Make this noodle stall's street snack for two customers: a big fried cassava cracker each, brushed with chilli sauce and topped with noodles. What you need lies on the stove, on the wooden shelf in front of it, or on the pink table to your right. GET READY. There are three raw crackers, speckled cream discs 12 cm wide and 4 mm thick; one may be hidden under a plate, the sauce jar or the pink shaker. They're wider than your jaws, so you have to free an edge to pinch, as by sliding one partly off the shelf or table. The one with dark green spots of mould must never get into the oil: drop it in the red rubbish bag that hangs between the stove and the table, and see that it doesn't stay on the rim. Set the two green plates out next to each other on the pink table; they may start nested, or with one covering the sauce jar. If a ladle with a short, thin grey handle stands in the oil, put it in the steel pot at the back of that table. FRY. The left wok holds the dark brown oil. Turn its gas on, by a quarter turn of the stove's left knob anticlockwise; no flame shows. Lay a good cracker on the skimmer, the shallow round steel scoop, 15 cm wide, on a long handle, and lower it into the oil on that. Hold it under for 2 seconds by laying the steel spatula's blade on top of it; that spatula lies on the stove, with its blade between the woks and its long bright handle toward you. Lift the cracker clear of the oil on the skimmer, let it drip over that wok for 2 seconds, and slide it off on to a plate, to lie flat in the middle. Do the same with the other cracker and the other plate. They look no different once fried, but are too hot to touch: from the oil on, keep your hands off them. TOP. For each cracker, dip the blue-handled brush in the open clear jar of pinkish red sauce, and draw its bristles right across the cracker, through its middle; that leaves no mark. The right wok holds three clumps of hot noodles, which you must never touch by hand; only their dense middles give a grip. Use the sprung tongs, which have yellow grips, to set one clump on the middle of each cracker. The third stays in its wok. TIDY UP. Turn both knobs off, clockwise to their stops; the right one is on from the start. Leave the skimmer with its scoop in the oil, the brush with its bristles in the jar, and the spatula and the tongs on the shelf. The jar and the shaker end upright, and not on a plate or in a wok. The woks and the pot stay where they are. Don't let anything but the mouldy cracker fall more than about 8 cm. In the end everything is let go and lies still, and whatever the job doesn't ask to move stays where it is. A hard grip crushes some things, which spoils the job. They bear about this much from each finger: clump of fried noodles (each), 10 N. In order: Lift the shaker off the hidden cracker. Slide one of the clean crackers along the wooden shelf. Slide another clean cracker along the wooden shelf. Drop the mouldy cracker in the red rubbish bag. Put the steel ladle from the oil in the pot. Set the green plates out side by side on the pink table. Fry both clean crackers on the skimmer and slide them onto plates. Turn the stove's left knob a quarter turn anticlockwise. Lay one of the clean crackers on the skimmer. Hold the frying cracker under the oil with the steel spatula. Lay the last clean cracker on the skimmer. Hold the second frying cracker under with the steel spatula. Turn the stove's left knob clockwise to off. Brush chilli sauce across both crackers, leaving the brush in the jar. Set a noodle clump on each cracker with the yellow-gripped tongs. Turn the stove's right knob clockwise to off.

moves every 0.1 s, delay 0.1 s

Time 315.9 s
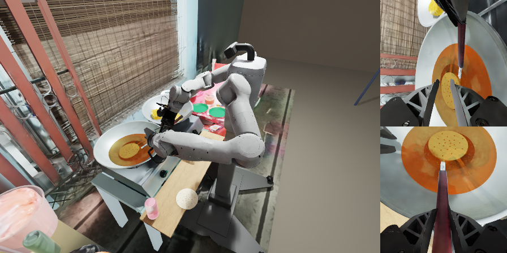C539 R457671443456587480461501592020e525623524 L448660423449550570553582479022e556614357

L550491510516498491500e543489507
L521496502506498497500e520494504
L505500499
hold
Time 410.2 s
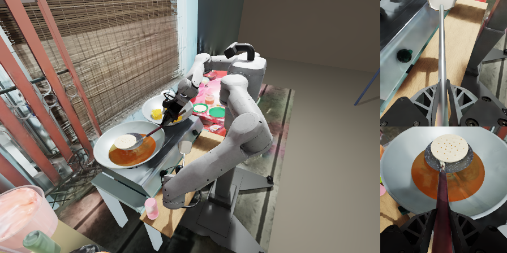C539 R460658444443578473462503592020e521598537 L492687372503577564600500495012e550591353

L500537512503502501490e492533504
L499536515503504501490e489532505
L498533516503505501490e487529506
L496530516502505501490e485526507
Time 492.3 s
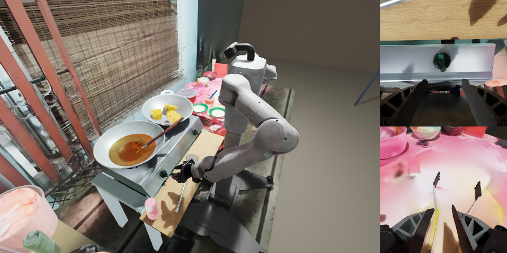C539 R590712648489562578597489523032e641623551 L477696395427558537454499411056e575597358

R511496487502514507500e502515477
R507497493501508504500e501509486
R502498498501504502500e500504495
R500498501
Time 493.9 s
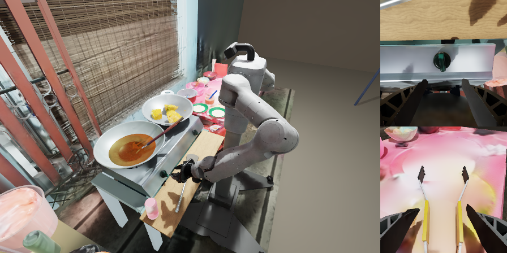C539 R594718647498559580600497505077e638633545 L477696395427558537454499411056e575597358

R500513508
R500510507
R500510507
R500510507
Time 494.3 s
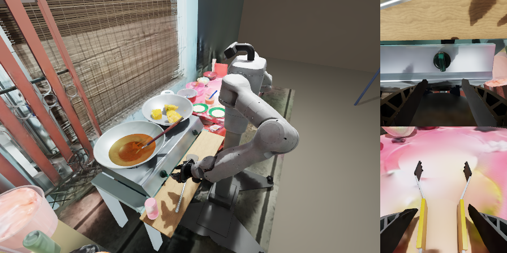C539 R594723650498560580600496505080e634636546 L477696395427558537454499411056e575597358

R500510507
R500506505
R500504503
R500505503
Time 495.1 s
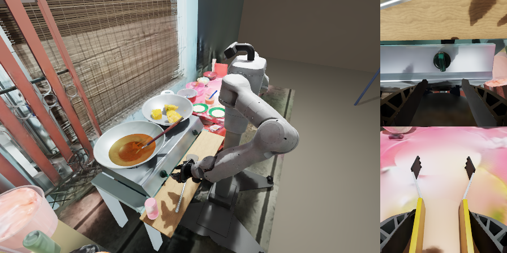C539 R594727653498559580600496505063e630638548 L477696395427558537454499411056e575597358

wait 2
R501494500
R501488500
R500485502
R500484502
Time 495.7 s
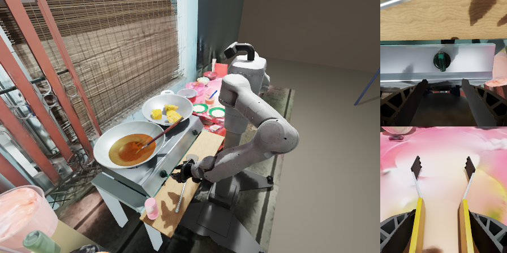C539 R594725652499560580600496505062e632637548 L477696395427558537454499411056e575597358

R500484501
R500484501
R500489502
R500495502
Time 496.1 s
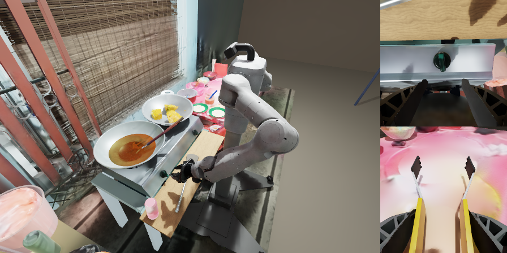C539 R594719652498560580600496505062e635634548 L477696395427558537454499411056e575597358

hold
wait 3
R495491506502497500500e501497502
R480470519504490499500e503489509
R456442533508479496500e505479518
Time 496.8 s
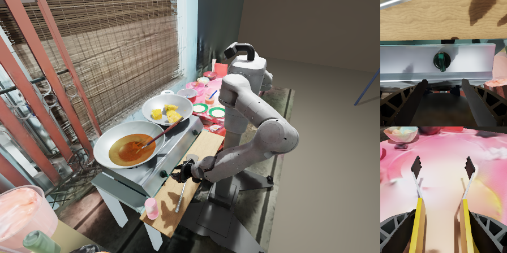C539 R592716654496558581600496508062e635632549 L477696395427558537454499411056e575597358

R429415539512469494500e504468527
R406400528513461491500e501460533
R385394505513454486500e496453537
R371400475513450482500e487450539
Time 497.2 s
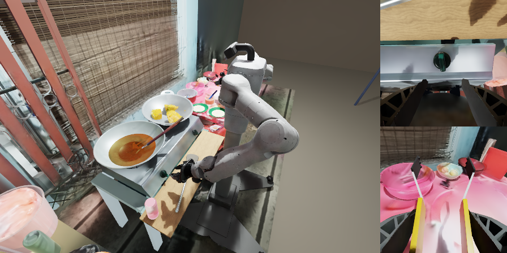C539 R560682665462549579583480552062e635619560 L477696395427558537454499411056e575597358

R366415442512449478500e477450539
R374436413511450475500e468453537
R390456392511452474500e461458533
R412474383511456475500e456465528
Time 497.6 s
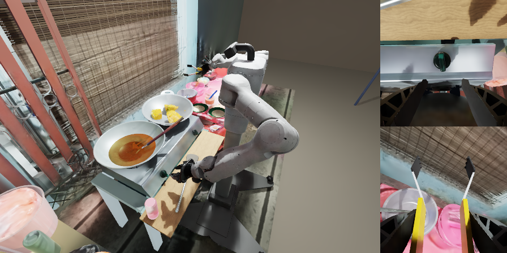C539 R509651638432557547518451585062e625600575 L477696395427558537454499411056e575597358

R434486382510461477500e454473523
R455495392509467481500e455481517
R472498409508474486500e461487512
R484499433506482490500e470493507
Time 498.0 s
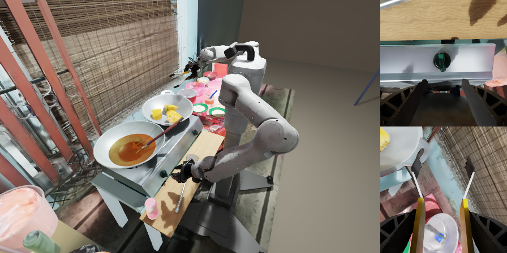C539 R485646592435573521458443571062e608589583 L477696395427558537454499411056e575597358

R492499459503490494500e481497504
R497500484501496498500e493499501
R499500498
hold
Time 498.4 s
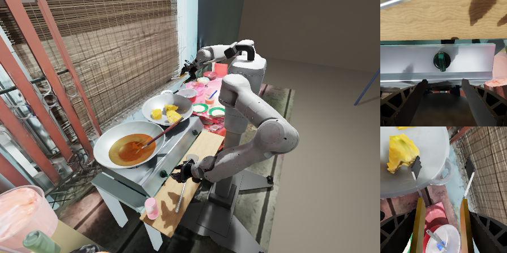C539 R483646578438577515445444562062e600587585 L477696395427558537454499411056e575597358

hold
hold
R496500498501498499500e495499501
R486500488503492497500e482497503
R472500474505484496500e465497504
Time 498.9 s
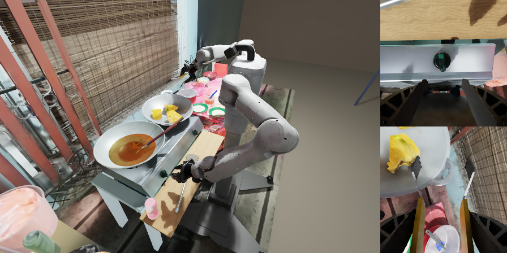C539 R481646577439578515443444560062e598587585 L477696395427558537454499411056e575597358

R463501461507479494500e451499503
R460505450507476492500e440503499
R460508441507475491500e436508493
R466510441506477491500e438513488
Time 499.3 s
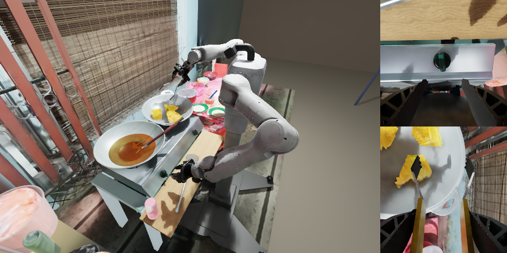C539 R467647559444583505422446532062e579587585 L477696395427558537454499411056e575597358

R474510444504480492500e447516485
R482508455503485494500e459516485
R489505471501492496500e475511489
R495502488500497498500e490505495
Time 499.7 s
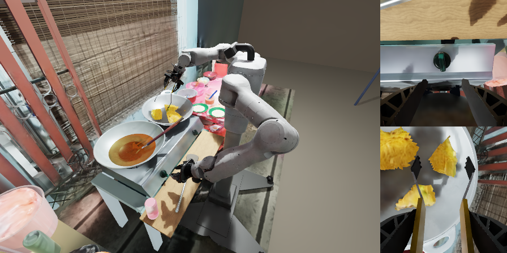C539 R458651539453588497412453507062e559592580 L477696395427558537454499411056e575597358

R498500499
hold
hold
hold
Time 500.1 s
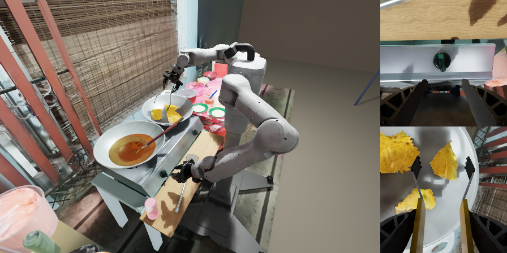C539 R458651538454589496411454506062e556593579 L477696395427558537454499411056e575597358

R495503497497502497500
R491505494495504495500
R490505495495504495500
R491507497497504496500
R491509497497503496500
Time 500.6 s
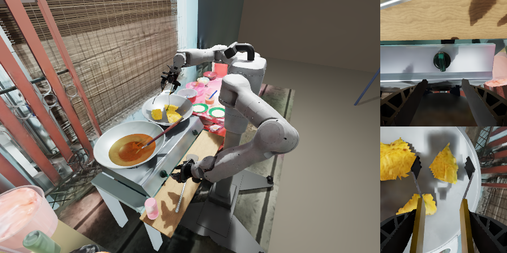C539 R454653536459591494409460512062e552594576 L477696395427558537454499411056e575597358

R492511495497502496500
R491512496497503496500
R495508497498502497500
R496509499
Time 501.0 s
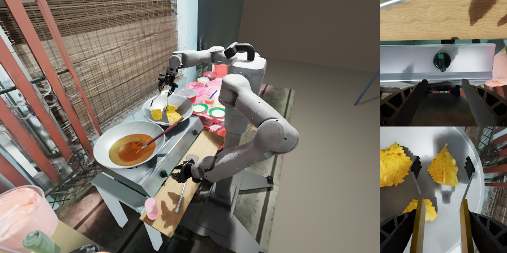C539 R451657534464593492408465516062e547595573 L477696395427558537454499411056e575597358

R496512499
R496516498
R496516499
R495515499
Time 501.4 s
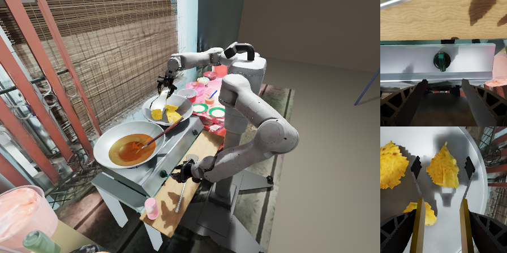C539 R449661534464593491408466517062e545597571 L477696395427558537454499411056e575597358

R497510499
R497510499
R496513499
R496516498
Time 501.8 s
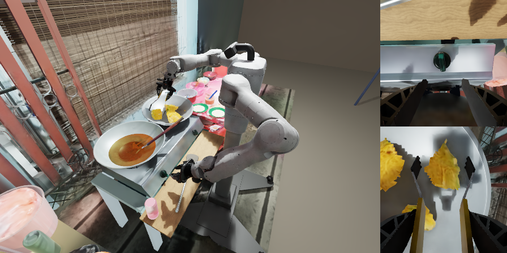C539 R447665533464593491408466517062e544599570 L477696395427558537454499411056e575597358

R498510499
R499507500
R498506500
R499505500500500500492
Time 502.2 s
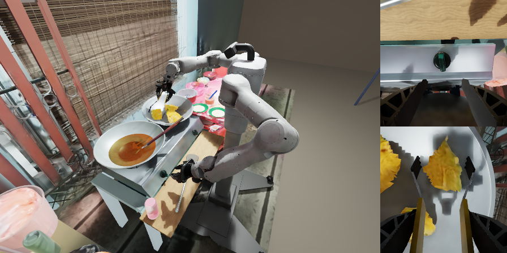C539 R446669533464593491408466517062e543601569 L477696395427558537454499411056e575597358

R500503500500500500492
R500501500500500500485
R500501500500500500485
R500501501500500500485
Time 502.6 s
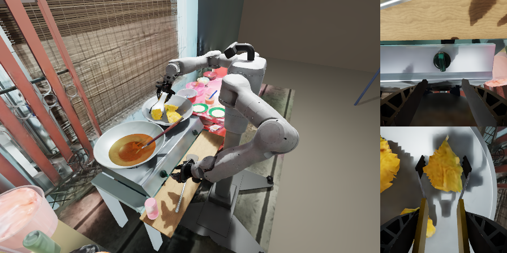C539 R446670533464593491408466517051e543601568 L477696395427558537454499411056e575597358

R500501501500500500485
R500500500500500500485
R500500500500500500492
R500500500500500500492
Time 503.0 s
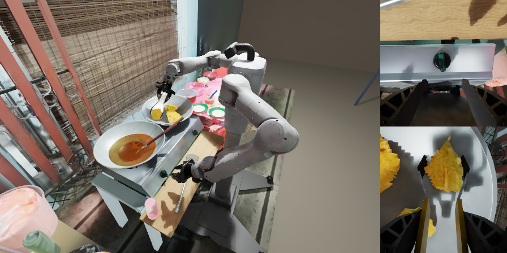C539 R446670533464593491407466517048e543601568 L477696395427558537454499411056e575597358

R500500500500500500492
hold
R503495501
R505489501
R505485501
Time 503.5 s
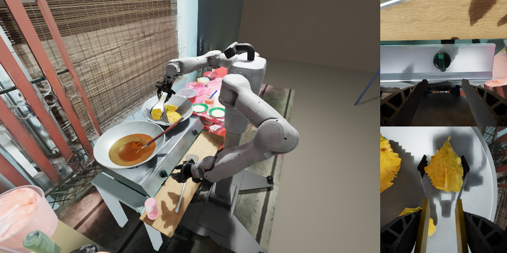C539 R447669533464593491407466517048e543601569 L477696395427558537454499411056e575597358

R504484501
R504484501
R505483501
R505483500
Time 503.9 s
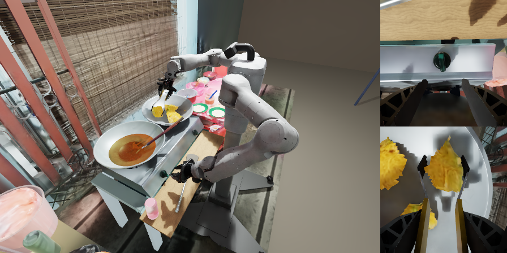C539 R449664534465593491407466517048e545598571 L477696395427558537454499411056e575597358

R504484501
R505484501
R505483501
R505483500
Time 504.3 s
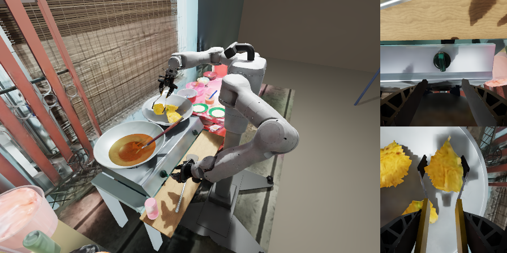C539 R451659534465593491407466517048e547596572 L477696395427558537454499411056e575597358

R504484500
R502490500
R500495500
R501498500
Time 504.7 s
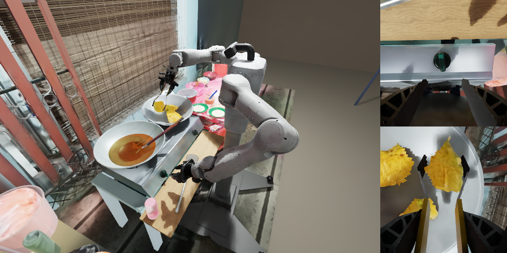C539 R452654535464593491407466517048e548594573 L477696395427558537454499411056e575597358

R501498500
R500498499
hold
hold
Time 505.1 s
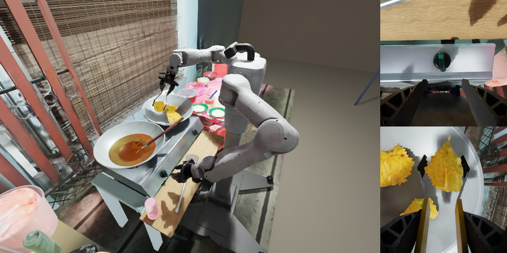C539 R452654535464593491407466517048e548594574 L477696395427558537454499411056e575597358

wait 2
R503496508500501500490e504496503
R512485528501505499490e515486510
R525473555502510498490e531474517
R538461572501514497490e546467521
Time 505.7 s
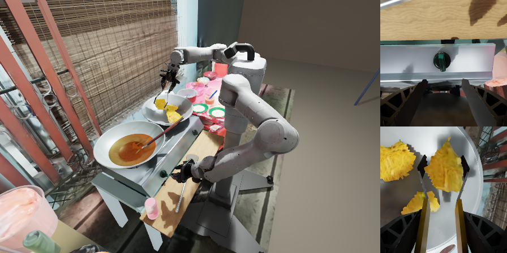C539 R456650542465593493408467521048e553590576 L477696395427558537454499411056e575597358

R550454575499516498490e558467520
R557453567495517499490e566473516
R559458553492516500490e566482510
R553465538490514502490e560491505
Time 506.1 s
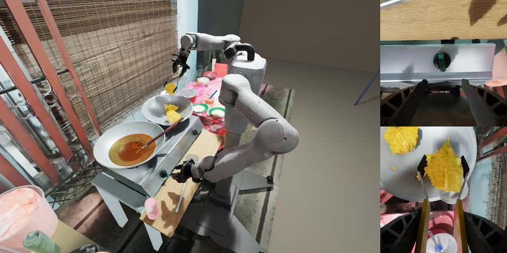C539 R476632569467594495414473543048e575579584 L477696395427558537454499411056e575597358

R542475522491510503490e548499501
R526486511494506502490e529502500
R511496504498502500490e511501500
R503501501
